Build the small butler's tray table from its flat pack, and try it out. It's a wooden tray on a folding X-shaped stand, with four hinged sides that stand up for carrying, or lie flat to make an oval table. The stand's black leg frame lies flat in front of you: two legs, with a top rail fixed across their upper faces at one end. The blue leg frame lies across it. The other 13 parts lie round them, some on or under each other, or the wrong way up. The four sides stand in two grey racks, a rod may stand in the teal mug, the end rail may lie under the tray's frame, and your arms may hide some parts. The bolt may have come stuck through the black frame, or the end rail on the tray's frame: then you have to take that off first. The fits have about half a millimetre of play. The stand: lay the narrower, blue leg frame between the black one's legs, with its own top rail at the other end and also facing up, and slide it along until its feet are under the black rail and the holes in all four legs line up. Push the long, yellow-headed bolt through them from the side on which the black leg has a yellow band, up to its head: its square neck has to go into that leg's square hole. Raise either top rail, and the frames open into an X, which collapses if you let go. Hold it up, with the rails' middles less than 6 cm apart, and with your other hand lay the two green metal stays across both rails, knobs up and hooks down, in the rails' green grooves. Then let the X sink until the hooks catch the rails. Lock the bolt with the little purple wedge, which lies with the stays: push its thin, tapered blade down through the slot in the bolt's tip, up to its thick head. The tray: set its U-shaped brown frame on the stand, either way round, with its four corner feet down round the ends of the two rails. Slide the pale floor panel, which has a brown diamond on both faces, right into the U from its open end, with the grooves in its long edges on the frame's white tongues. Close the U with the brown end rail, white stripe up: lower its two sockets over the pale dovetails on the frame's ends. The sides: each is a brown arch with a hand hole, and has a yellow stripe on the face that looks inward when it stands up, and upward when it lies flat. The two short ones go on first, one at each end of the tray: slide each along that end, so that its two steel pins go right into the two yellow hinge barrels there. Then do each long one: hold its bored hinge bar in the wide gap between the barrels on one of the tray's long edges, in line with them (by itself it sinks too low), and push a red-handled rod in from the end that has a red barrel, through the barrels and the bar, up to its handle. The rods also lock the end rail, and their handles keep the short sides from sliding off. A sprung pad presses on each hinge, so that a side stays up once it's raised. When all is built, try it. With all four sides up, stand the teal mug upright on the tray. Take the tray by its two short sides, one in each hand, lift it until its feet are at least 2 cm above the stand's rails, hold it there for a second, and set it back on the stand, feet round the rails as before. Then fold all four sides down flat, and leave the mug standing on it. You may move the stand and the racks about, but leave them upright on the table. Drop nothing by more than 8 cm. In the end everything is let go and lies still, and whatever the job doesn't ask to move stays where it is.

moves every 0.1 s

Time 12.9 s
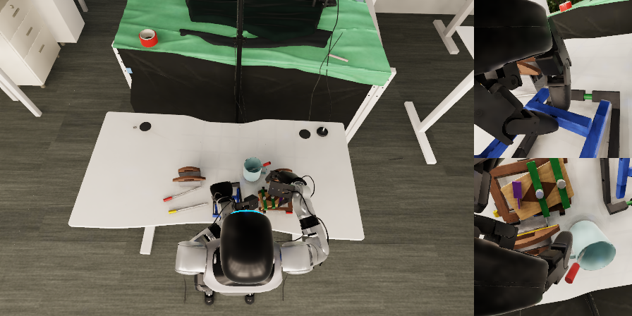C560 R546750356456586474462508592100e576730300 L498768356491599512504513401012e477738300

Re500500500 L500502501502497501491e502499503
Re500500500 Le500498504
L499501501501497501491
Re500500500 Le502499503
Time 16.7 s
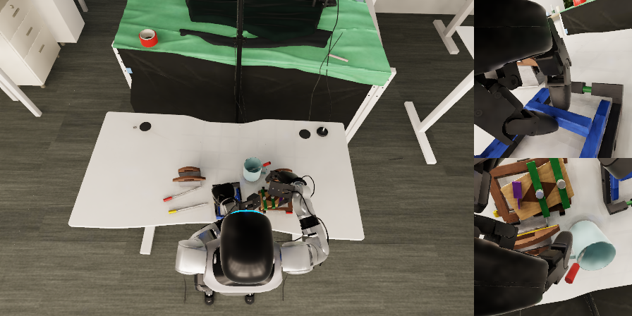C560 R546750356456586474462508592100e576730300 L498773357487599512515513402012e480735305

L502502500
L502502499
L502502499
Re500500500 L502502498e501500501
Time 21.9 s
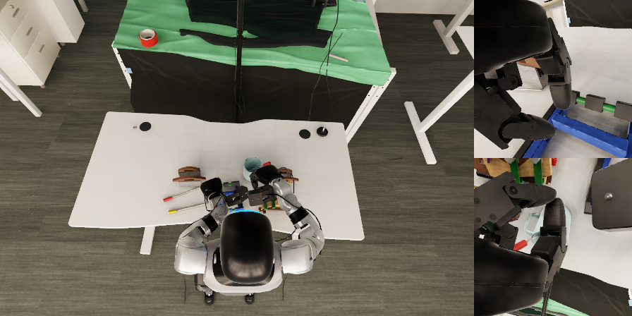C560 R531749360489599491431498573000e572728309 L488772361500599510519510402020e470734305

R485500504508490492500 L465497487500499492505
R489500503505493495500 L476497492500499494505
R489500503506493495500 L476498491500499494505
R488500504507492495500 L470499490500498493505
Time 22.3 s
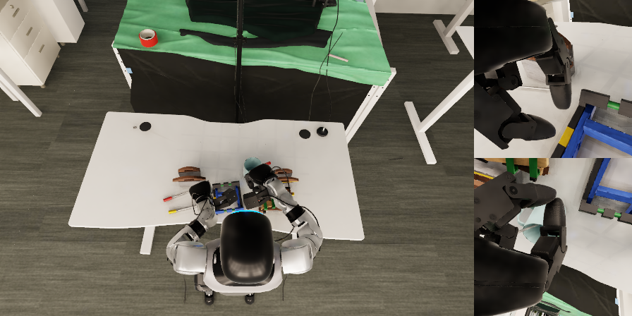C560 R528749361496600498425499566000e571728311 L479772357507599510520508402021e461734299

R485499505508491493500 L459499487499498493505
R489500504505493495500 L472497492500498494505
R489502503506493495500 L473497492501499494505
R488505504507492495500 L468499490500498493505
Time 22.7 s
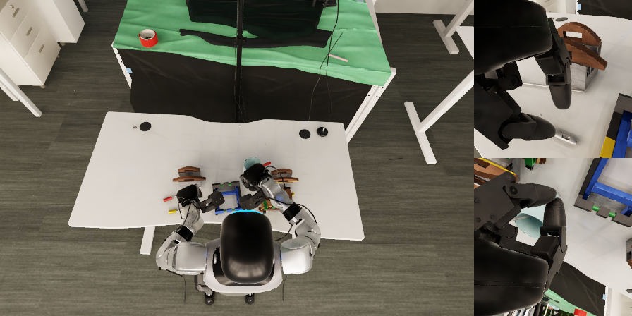C560 R524750362503600505419500559000e569727313 L468773353514599508522505403021e454732292

R485506504508491493500 L458499487500497493505
R489504504505494495500 L471497493501498495505
R491514503505495496500 L470497492501498495505
R491523504505495497500 L464499490500497494505
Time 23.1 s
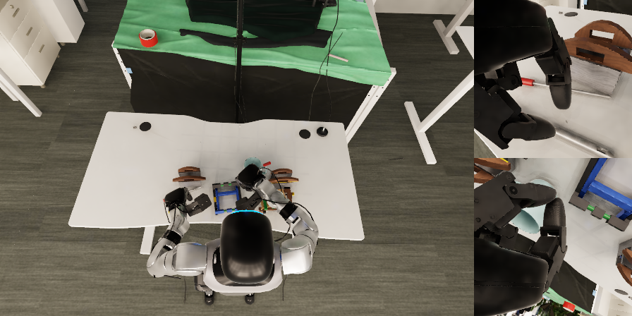C560 R521754363508599512415501552000e567727315 L458773349520598508523503403021e449729286

R490529504505494496500 L457500487499496494505
R492523502503495496500 L468499491500497495505
R495521501502497497500 L472499492500497496505
R496518502 L474500492500498496505
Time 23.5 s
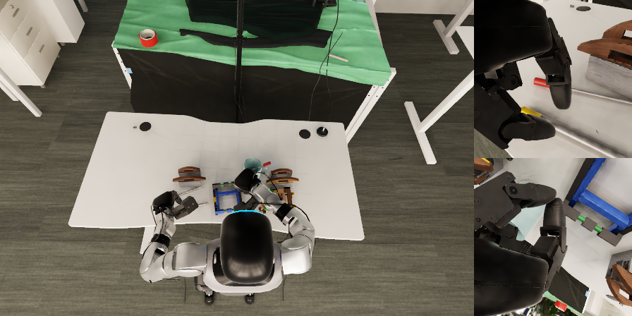C560 R519762363511598515413502548000e564728314 L449773346525596508525501403021e445726283

R497518502 L473501492500497497505
R497516500 L476501493500497497505
R498513500 L480501493500497498505
R497511500 L481500493500498499505
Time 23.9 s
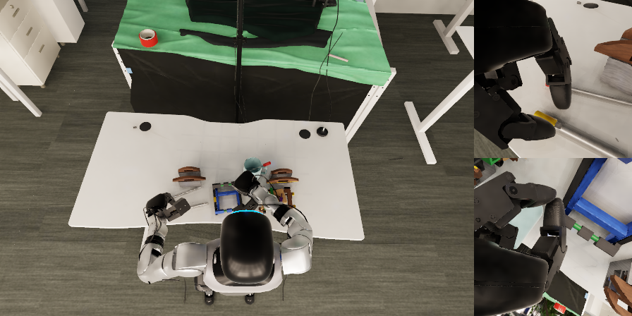C560 R519767363512598516413502548000e562729314 L443774344529595508525500403021e444725282

R497510500501499500500 L483500494499498499505
R496509500 L483499495499497499505
R497508500 L484499495499497499505
R497508499 L484498496500497499505
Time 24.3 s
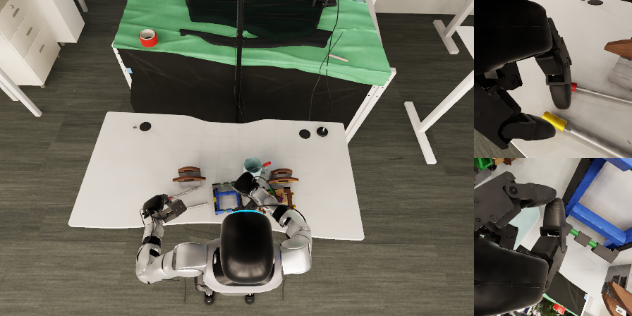C560 R519770364512598517412502548000e561730314 L441775343530595507526499403021e443724282

R497505499 L486498496500498499505
R496503499 L489497497501498500505
R496501499 L491497498501498500505
R496501499 L491497499501497501505
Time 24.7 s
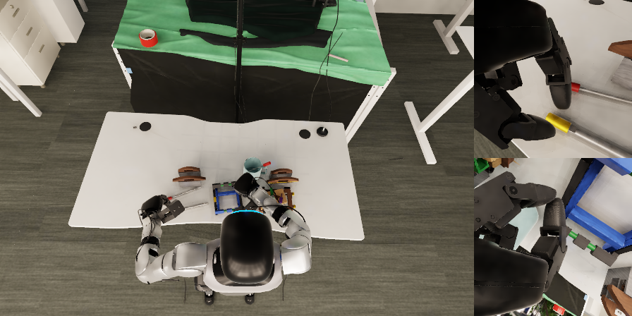C560 R519771363512598517412502548000e561730314 L440775343531595507525499403021e443724282

R497500500 L491497498500497501505
R497500500 L491497498500497501505
R497500500 L494498498500498500505
L496499499500499500505
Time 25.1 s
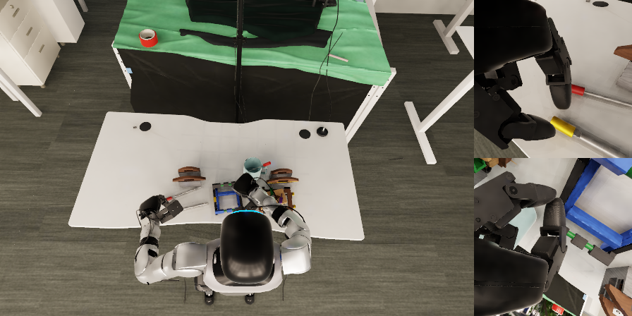C560 R518772363511598516412502548000e561730314 L438775343531595508528499404021e443724282

L498500499500500500505
L499500499500500500505
L499500499500500500505
L500500500500500500505
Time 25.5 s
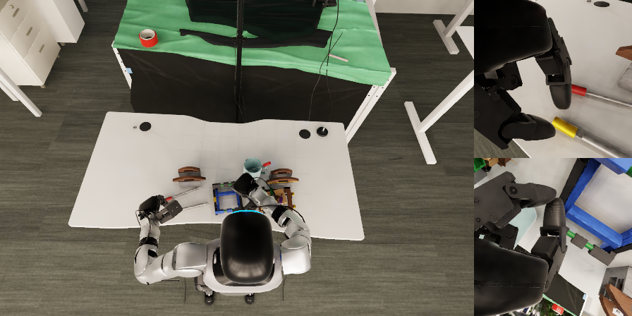C560 R518772363511598517412502548000e560730314 L438775342531595508528499404021e443724281

L500500500500500500505
L500500500500500500505
L503504500500500500505
L505508500501500500505
L506510500501500501505
L506509500500501501505
L504508501500501501505
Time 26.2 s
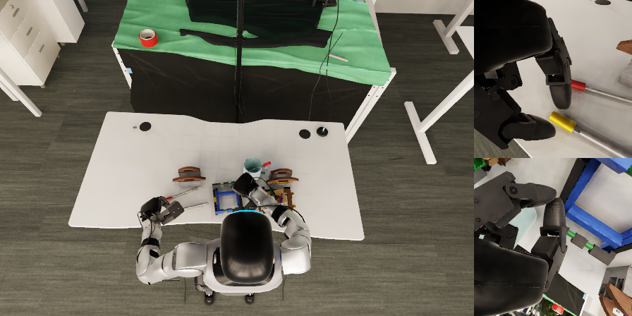C560 R518771363511598517412502548000e560730314 L439777342531595509529500404021e444725282

L504508502500501501505
L505509501500501501505
L505509501500501501505
L504507501500501501505
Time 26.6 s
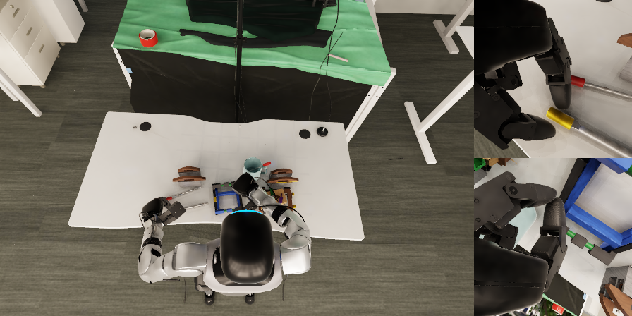C560 R518771363511598517412502548000e560730314 L439779342531595510530500404021e445726283

L503504501500502500505
L503502500500502501505
L503502500500502500505
L503501501499501501505
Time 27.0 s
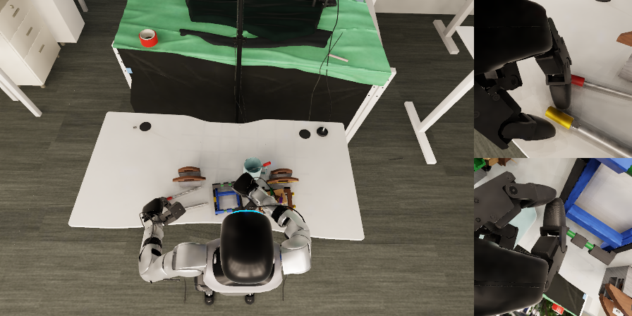C560 R518771363511598517412502548000e560730314 L440780342531595510529501404021e445726283

L502502500499501501505
L502501500499501501505
L502500501500501500505
L502500501500501500505
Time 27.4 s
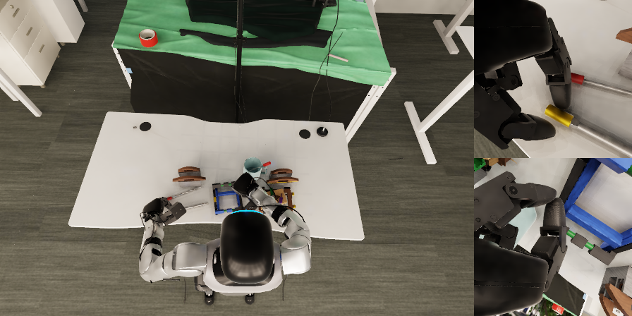C560 R518771363511598517412502548000e560730314 L440780342530595509528500404021e445726283

L501500500500500500505
L501500500500500500505
L500500500500500500505
L499501499500500500505
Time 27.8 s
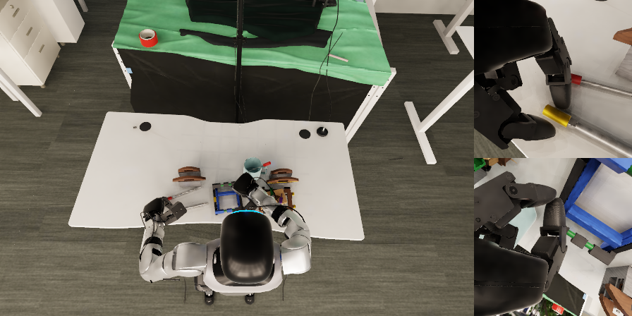C560 R518771363511598517412502548000e560730314 L440780343530595509528500404021e445726283

L499501499500500500505
L499500499500500500505
L500500500500500500505
L500500500500500500477
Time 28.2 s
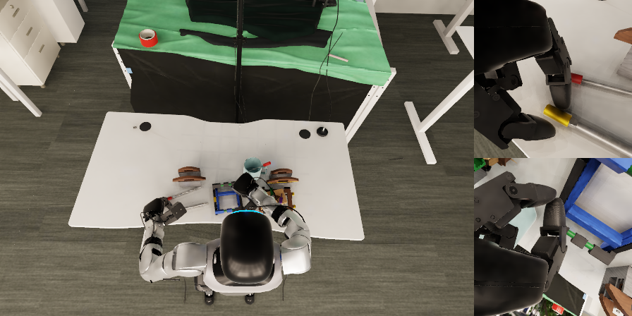C560 R518771363511598517412502548000e560730314 L440780343530595509528500404019e445726283

L500500500500500500477
L500500500500500500485
L500500500500500500492
L500500500500500500492
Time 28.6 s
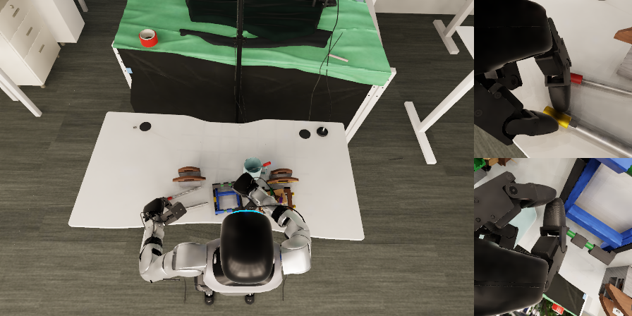C560 R518771363511598517412502548000e560730314 L440780343530595509528500404011e445726284

L500500500500500500492
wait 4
R500503500 L501498505500502499492
R500507500 L502496510500505499492
R500510500500499499500 L504495513500507499492
R501510499 L503495512500507499492
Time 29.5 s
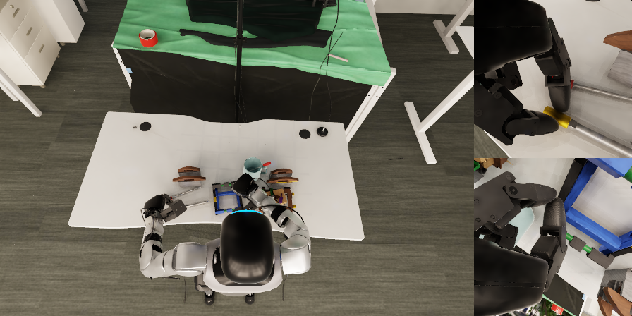C560 R518774363511598517412502547000e560730314 L441779346532594508523500403011e445726286

R501507499 L501497507500505500492
R502505499 L502500505500504500492
R501504498 L503502505
R501503498 L503501505
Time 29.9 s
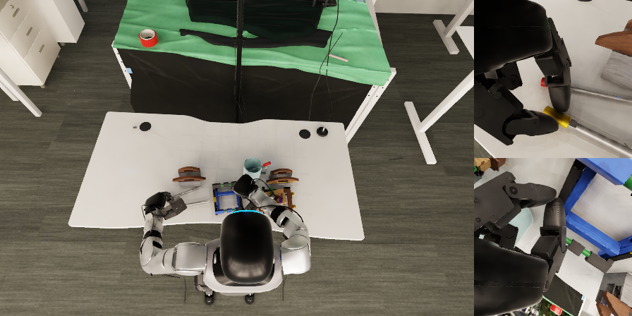C560 R518775364512598518412502547000e559730314 L442779348532594506519500402011e445726289

R502504497 L505502505501502499492
R502505496498501499500 L505502506501503499492
R502505496 L505501506
R503506495 L502500503
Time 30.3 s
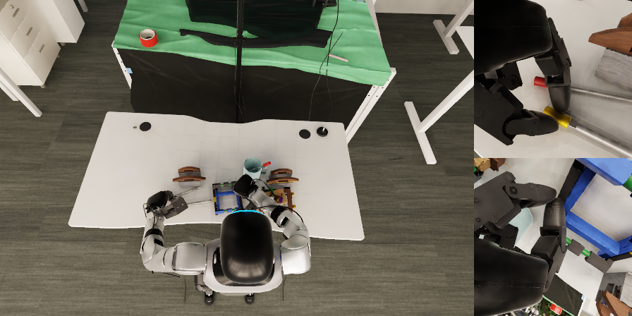C560 R518775363512598518412502547000e559730314 L443780349533594506517500401011e446726291

R504507495497501498500 L501499502
R504507495497501498500 L501499502
R504507495497501498500 L501499502
R504507495497501498500 L501499502
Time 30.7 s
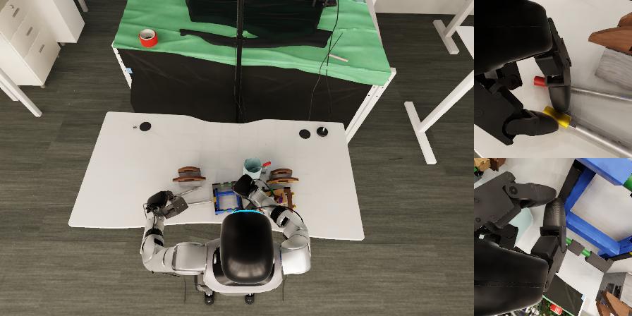C560 R518775363512598518412502547000e559730314 L443780349533594506517500401011e446726291

R504507495497501498500 L501499502
R504507495497501498500
R504507495498500498500
R504507495497500498500
R504507495497501498500
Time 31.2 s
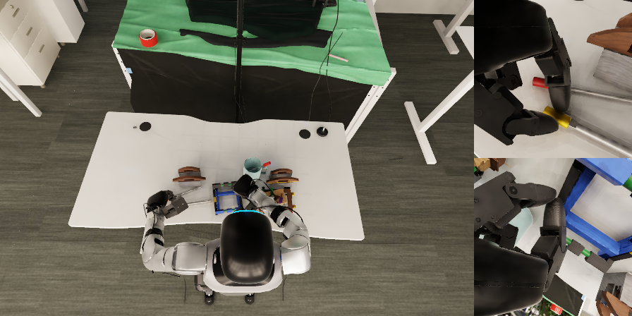C560 R518775363512598518412502547000e559730314 L443780350533594506516500401011e446726291

R503507495497501498500 L502500502500501501492
R504507495498501498500 L503499504500502501492
R504507495498501498500 L505499503
R504506495 L505500501
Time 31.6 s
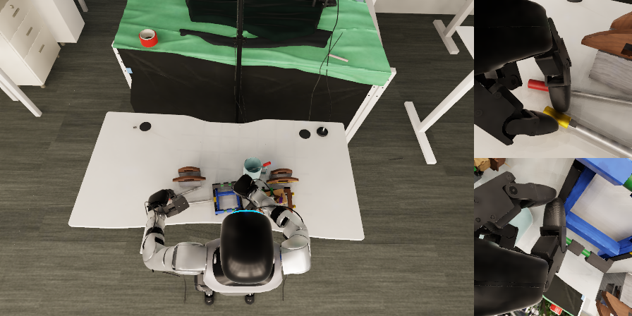C560 R518775363512598518412502547000e559730314 L444779351533594506515501401011e446727292

R504507495497501499500 L506501500
R503507495497501499500 L505502499
R503507494497501499500 L506502499
R504507495498501498500 L507501499
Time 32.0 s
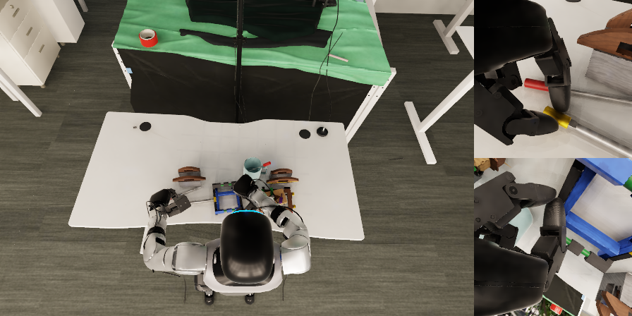C560 R518775363512598518412502547000e559730314 L446780351532595506515501401011e447727292

R504507495497501498500 L508501499
R504507495497501498500 L506501499
R504507494497501499500 L506501499
R504507495497501498500 L505501499
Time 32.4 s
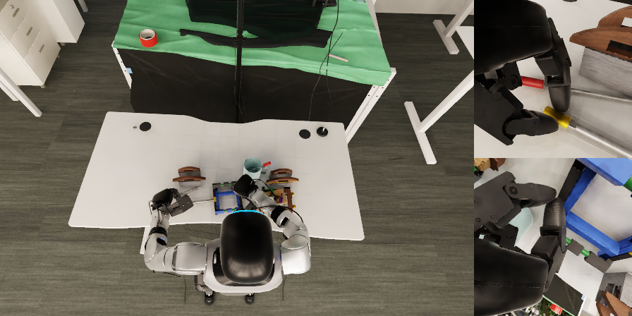C560 R518775363512598518412502547000e559730314 L448779352533594506514501401011e447727291

R504506495497501498500 L506501499
R504507495497501498500 L506501499
R504507495497501498500 L507501499
R504507495497500498500 L507502499
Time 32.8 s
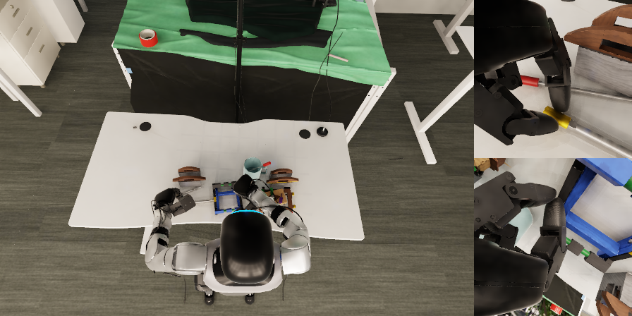C560 R518775363512598518412502547000e559730314 L450779352533594506515501401011e448728291

R504507495497500498500 L506502499
R504507495497501498500 L506502499
R504507495 L507501499
R504507495 L507501499
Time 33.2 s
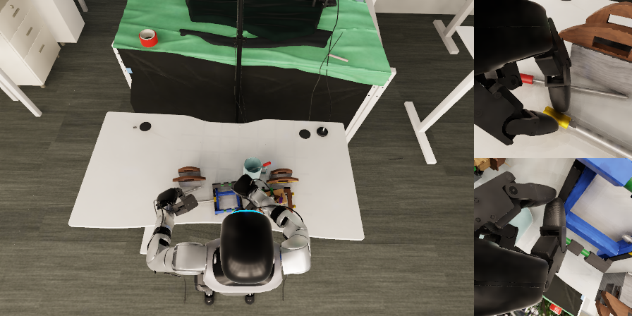C560 R518775364512598518412502547000e559730314 L453779352533594506515501401011e449729291

R504507495498501499500 L507501499
R504507495 L508501499
R504507495497501499500 L508501499
R504507494497501499500 L508501499
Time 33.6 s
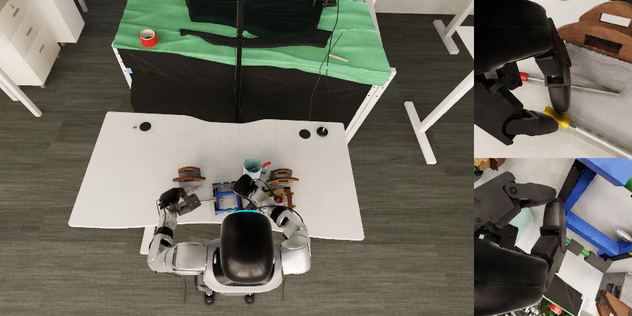C560 R518775364512598518412502547000e559730314 L455779353533594506515501401011e449729291

R504507494497501498500 L508501500
R504506495498501498500 L507501499
R504506495497501498500 L507501499
R503506494497501499500 L508501500
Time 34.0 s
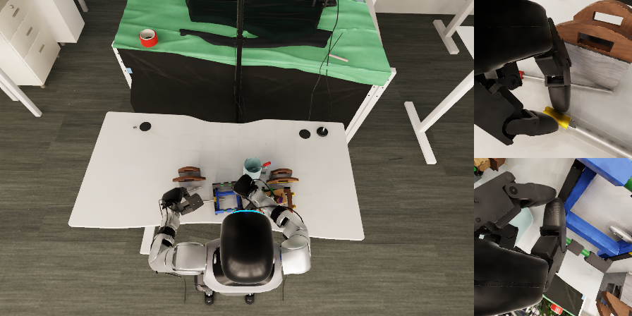C560 R518775363512598518412502547000e559730314 L458779353533594506515501401011e450730291

R503506495 L508501500
R503506495 L508501500
R503506495 L509500500
R503506495 L509500501
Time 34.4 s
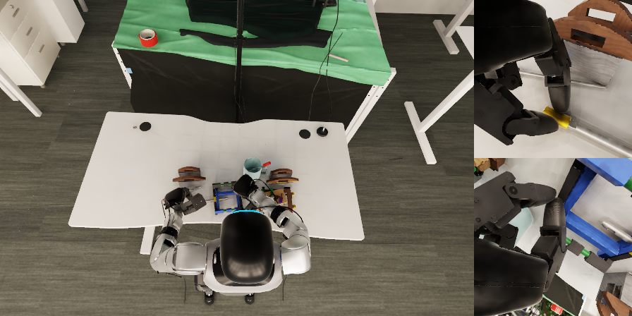C560 R518775363512598518412502547000e559730314 L460780353533594505515500401011e451731291

R503506495498500498500 L509500501
R503506495 L509500501
R503506495497500498500 L509499501
R503506495497500499500 L509499502
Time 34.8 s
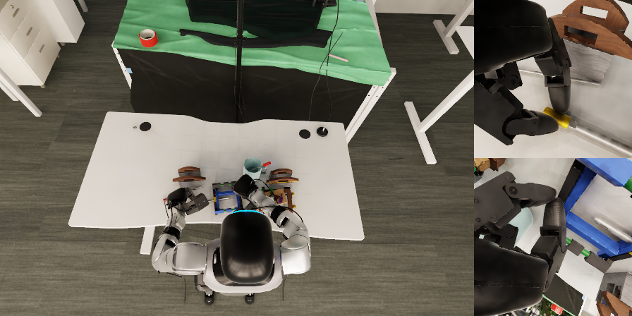C560 R518775363512598518412502547000e559730314 L462780353533594505515500401010e452731291

R503506495497500499500 L510499502
R503506495 L509499502
R503506495498500498500 L509499502
R503506495 L510499502
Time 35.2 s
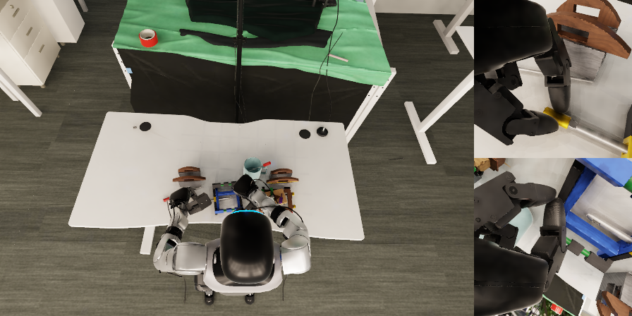C560 R518775363512598518412502547000e559730314 L465780354533594505515500401010e453732292

R503506495 L510499502
R503506495497500499500 L510498502
R503506495497500499500 L511498502
R502506494497500499500 L511498502
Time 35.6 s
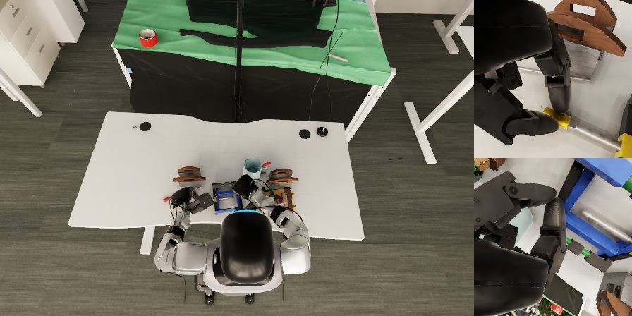C560 R518775363512598518412502547000e559730314 L466780354531595505516500401010e454732292

R503506495497500498500 L513498502
R503506495498500498500 L515498502
R503506495 L515498502
R503506495 L518499502501503499493
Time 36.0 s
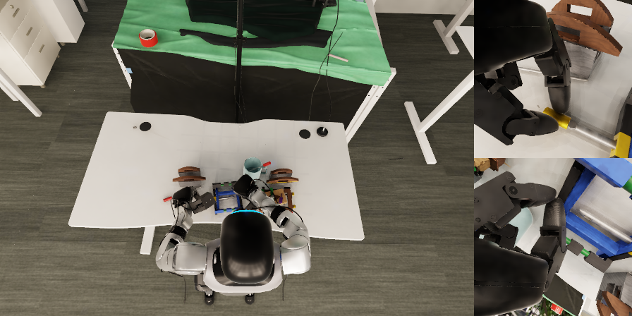C560 R518775364512598518412502547000e559730314 L468780355530595506517500401010e455733292

R502506495497500499500 L500500500500500500493
R502506494497500499500 L500500500
R503506495497500499500 L498500500
R503506495
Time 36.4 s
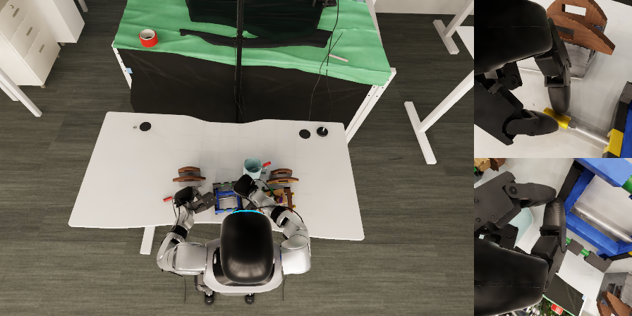C560 R518775364512598518412502547000e559730314 L469780355531595505516500401010e455733293

R503506495497500498500
R503506495
R503506495497500498500 L502499500500500500493
R503506495 L505499501500501500493
R503506495 L507499502500502500493
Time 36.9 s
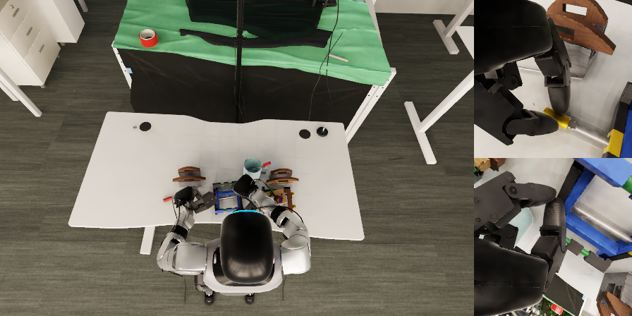C560 R518775364512598518412502547000e559730314 L469780355530595505517500401009e455733293

R503506495 L510499502501503501493
R503506495 L512498502501504501493
R503506495 L514498502501505500493
R503506495 L514498502500505500493
